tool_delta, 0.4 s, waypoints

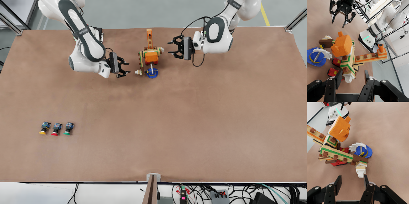R -191 813 537, 68 65 34, 14 34 -93, 53. L 88 728 630, -85 42 33, -11 -74 66, 53. Camera 928, -2 94 33, 100 2 0

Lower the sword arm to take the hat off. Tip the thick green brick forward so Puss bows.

done
